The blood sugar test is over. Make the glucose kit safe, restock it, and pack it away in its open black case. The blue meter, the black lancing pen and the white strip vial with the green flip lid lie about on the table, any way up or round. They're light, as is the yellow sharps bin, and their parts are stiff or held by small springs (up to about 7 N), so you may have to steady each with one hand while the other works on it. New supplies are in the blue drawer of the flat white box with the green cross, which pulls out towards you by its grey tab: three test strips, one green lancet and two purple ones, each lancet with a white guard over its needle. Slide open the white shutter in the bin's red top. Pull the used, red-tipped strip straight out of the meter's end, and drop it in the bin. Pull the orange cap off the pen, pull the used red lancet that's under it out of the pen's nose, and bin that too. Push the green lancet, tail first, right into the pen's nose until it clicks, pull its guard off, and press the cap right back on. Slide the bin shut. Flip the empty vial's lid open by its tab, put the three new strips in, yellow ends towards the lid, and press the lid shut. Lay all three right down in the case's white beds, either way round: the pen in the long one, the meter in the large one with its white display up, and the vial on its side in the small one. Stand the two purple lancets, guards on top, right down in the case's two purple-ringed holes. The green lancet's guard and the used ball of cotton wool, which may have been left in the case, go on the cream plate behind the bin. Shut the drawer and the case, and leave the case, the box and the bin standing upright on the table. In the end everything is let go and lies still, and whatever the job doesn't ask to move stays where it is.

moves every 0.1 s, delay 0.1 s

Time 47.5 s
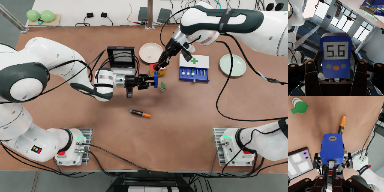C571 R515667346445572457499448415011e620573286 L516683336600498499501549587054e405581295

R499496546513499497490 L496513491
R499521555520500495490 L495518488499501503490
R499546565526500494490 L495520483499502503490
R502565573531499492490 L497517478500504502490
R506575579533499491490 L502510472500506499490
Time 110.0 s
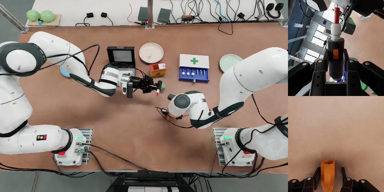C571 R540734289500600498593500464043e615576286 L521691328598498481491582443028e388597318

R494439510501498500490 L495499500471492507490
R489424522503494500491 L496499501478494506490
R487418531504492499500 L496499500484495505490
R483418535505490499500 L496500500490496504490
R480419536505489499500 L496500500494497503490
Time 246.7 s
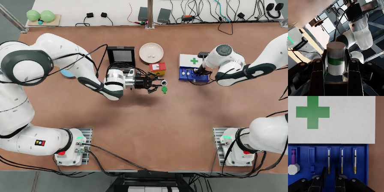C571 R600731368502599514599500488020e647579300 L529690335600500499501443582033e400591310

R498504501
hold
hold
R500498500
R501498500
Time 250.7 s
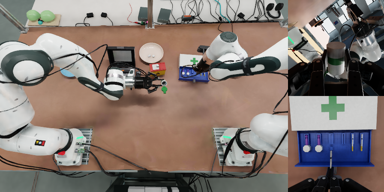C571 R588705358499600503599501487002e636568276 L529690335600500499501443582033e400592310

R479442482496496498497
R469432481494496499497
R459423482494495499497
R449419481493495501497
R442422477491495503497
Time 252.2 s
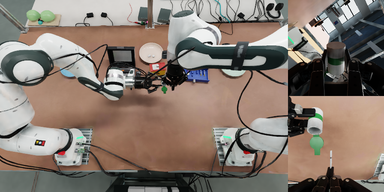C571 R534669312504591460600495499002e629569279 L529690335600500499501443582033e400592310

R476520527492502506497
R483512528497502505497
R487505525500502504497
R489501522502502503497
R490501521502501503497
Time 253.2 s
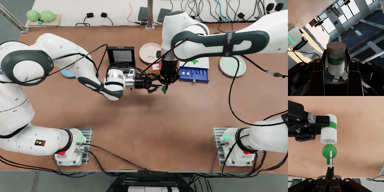C571 R528673319500589454600499498002e630577296 L529690335600500499501443582033e400592310

R497503501
hold
hold
R501498499
R502498500
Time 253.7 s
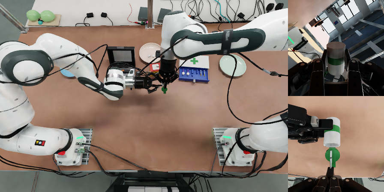C571 R527675319499588453600500498002e630579299 L529690335600500499501443582033e400592310

R502498500
R503499500
R503499500
R503499500
R503499500
R503499500
R503499500
R503500500
R503501499
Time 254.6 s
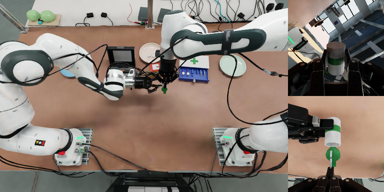C571 R527674320499589454600500498002e630578298 L529690335600500499501443582033e400592310

R503501499
R503502498
R502502499
R502501499
hold
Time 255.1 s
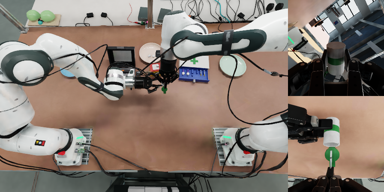C571 R528674319499589454600499498002e630578298 L529690335600500499501443582033e400592310

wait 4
R499503501499500502497
R499507503499501504497
R498510505499501504497
R498512507498500504497
R497513508498499504497
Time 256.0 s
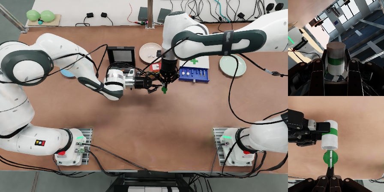C571 R529676321498589454600500496002e631578298 L529690335600500499501443582033e400592310

R495516511498499504497
R494518512498499503497
R494520513498499503497
R494518511498498502497 L501499497
R495516511498498502497 L502497496
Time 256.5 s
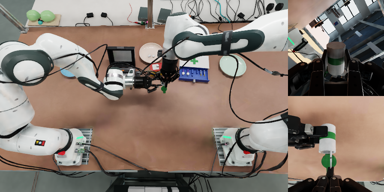C571 R529679322497589454600501495002e631579299 L528691336600501500501443582033e400592310

R495514511 L503497496
R493510509499498502497 L501498497
R492507507499498502497
R491506507499498502497 L497501501
R492505505499498502497 L497501501
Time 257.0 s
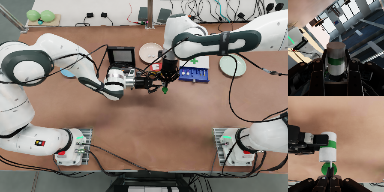C571 R530681324497589454600501496002e631580301 L530690335600500499501443582033e401592310

R493503503 L497501501
R495502501 L497501501
R497500499 L497501501
L497501501
R501498499 L498501501
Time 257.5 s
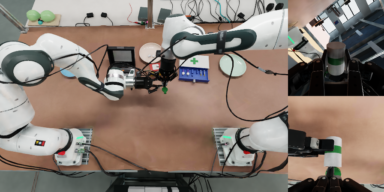C571 R527683325496588452600503497002e630583304 L529691335600500499501443582033e400592310

R502498499 L498500502
R502498499
R503499499
R503499499
R503499499
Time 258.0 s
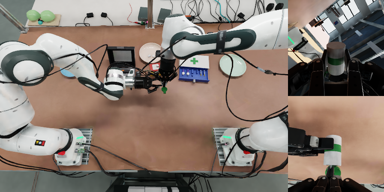C571 R527682325496588453600503497002e630583304 L529691335600500499501443582033e400592310

R503499499
R503499499
R503499499
R503499499
R502499500
R502499500
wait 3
R501501499
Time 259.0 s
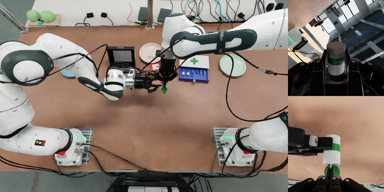C571 R528682325497588453600503498002e630582303 L529691335600500499501443582033e400592310

R501501499
R501501499500501500514
R501501499500501501512
R500500500500501501512
hold
R498499500
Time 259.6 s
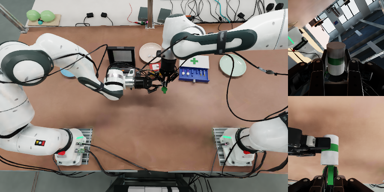C571 R529682325497588453600502497014e630582303 L529691335600500499501443582033e400592310

R497499499
R497500499
R498500498
hold
hold
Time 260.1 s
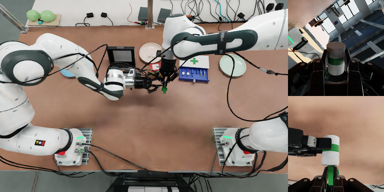C571 R528683325496588454600503497014e631581302 L529690335600500499501443582033e400592310

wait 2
R499487496
R499475492
R516473499503501499505
R535476506507501498505
R558499520512501496505
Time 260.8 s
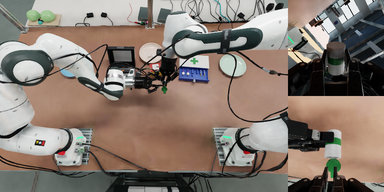C571 R531676326494590456600504496019e633577297 L529690335600500499501443582033e400592310

R573520530515501496500
R579537536517502496500
R580545538518503496500
R578545538518503496500
R576543538519502496500
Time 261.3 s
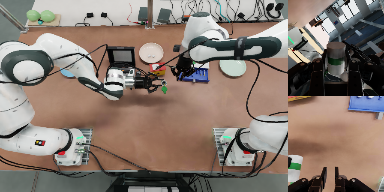C571 R557689338496596473600502493020e637570284 L529690335600500499501443582033e400592310

R573540539519502496500
R572538540519501496500
R572537542519501496500
R572537544519500496500
R568537543518499497500
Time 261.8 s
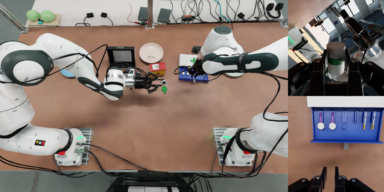C571 R590707355500600498599500489020e638567277 L529690335600500499501443582033e400592310

R562536541517500498500
R543537533513501500500
R525540525509501502500
R504538516503500503500
R491534510500499503500
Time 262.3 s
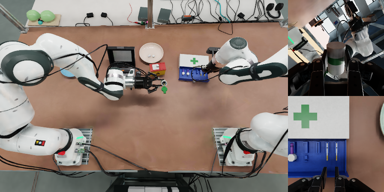C571 R610719364503599514599499487020e644569283 L529690335600500499501443582033e400592310

R484524508
R484514510
R486508511
R488505510
R490505509
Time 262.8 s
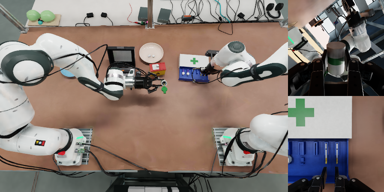C571 R609722364502599513599500488020e648572289 L529690335600500499501443582033e400592310

R490506508
R491506507
R494506505
R497504502
R500502501
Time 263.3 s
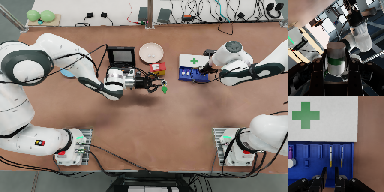C571 R606724366501599513599501488020e648573291 L529690335600500499501443582033e400592310

hold
R502498499
R502498499
R502498499
R502498499
R502498499
R502498499
R502498499
R502498499
R502498499
R502498499
R502498499
R502498499
R501498498
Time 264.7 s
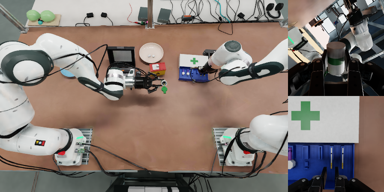C571 R606724367501599513599500489020e648574292 L529690335600500499501443582033e400592310

R501499498
R500500497
R500500498
hold
hold
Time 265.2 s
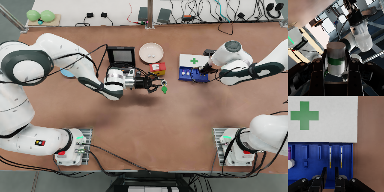C571 R606724366502599513599500489020e648574292 L529690335600500499501443582033e400592310

hold
R498505501
R497511503
R497518504
R496524505
R494527505
R493528505499501504500
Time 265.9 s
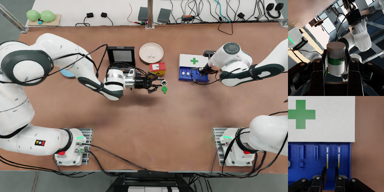C571 R608727366505599515599497488020e648575293 L529690335600500499501443582033e400592310

R492523507499500504500
R492518507499500504500
R492514508499500503500
R492511508499500503500
R492511507
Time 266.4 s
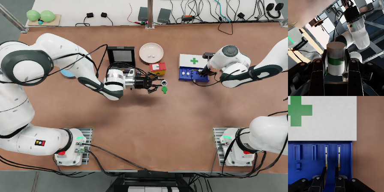C571 R608729366504599515599498487020e648577297 L529690335600500499501443582033e400592310

R493511507
R493511506
R495509504
R497506502
R499502500
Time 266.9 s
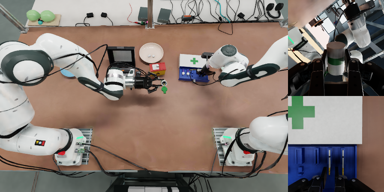C571 R606733367501599513599501487020e649579299 L529690335600500499501443582033e400592310

hold
R501496499
R502496499
R502496499
R502496499
R502496499
R502496499
R502496499
R502497499
R501498498
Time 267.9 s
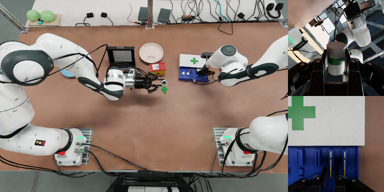C571 R606732368501599514599501487020e649579300 L529690335600500499501443582033e400592310

R501499497
R501500496
R501500496
R500500497
hold
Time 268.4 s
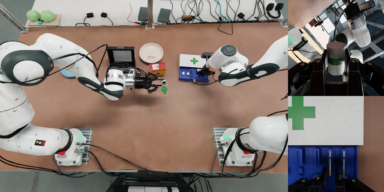C571 R606732367501599514599500488020e649579299 L529690335600500499501443582033e400592310

hold
hold
hold
R500500500500500500480
R501500500500500500480
R501500500500500500481
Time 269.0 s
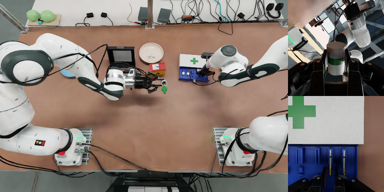C571 R606732367501599514599500488003e649578299 L529690335600500499501443582033e400592310

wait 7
R500494499
R500487497
R499472493
R497459489500500499498
R485445479502498493498
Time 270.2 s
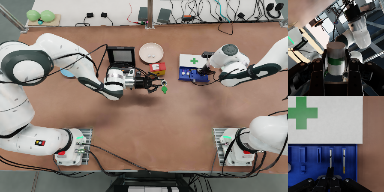C571 R605727367500599514599502488002e646575293 L529690335600500499501443582033e400592310

R475436470505497487498
R465432462506496483498
R460430458507496482498
R458430459506496483498
R455430462506497485498
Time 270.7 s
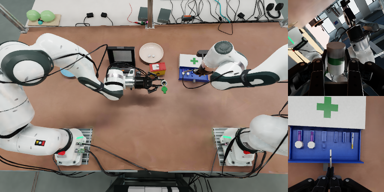C571 R591706353516597516599486492002e632566268 L529691335600500499501443582033e400592310

R449432464503497489498
R442434465499498493498
R432439465493498499498
R425444464488499503498
R418452463482500508498
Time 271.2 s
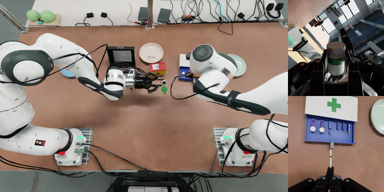C571 R573682336531594516595470493002e621566245 L529691335600500499501443582033e400592310

R414457461478501512498
R407467459471502517498
R402474457465503522498
R403483459460504524498
R406488463456505525498
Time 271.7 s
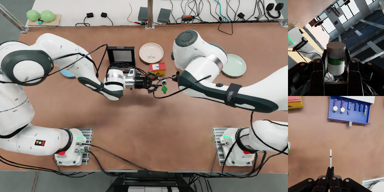C571 R550672322521598494598479498002e622566255 L529691335600500499501443582033e400592310

R420496476459506523498
R432503487463505520498e514534615
R451506499473505514498
R466507506482504509498
R475502506489503506498
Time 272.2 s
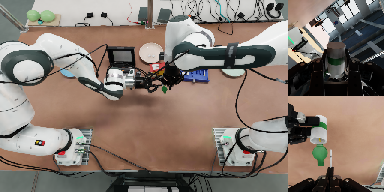C571 R532676317502591460600497499002e628571284 L529691335600500499501443582033e400592310

R481497505494502504498
R484494504496502503498
R486493504497502502498
R487494504497502502498
R488494505497502502498
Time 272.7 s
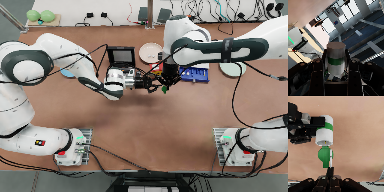C571 R530675318501591458600498498002e627573289 L529691335600500499501443582033e400592310

R489496504497501502498
R491498502497501502498
R494500500497501502498
R496501499
hold
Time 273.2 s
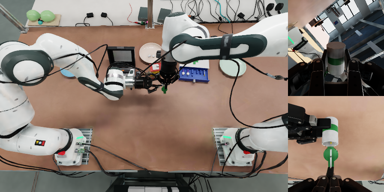C571 R528675319499590456600500497002e627574291 L529691335600500499501443582033e400592310

hold
hold
R501498499
R501498499
R501499499
R501499499
R501499499
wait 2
R502499500
hold
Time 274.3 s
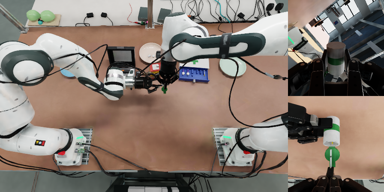C571 R527675319498589455600500497002e627575292 L529691335600500499501443582033e400592310

hold
R502501499
R502502499
R502502499
R502502499
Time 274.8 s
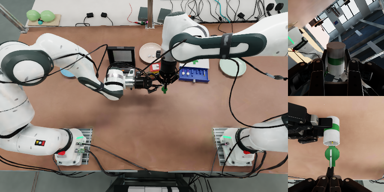C571 R528674318499590456600500497002e627574291 L529691335600500499501443582033e400592310

hold
hold
hold
hold
hold
hold
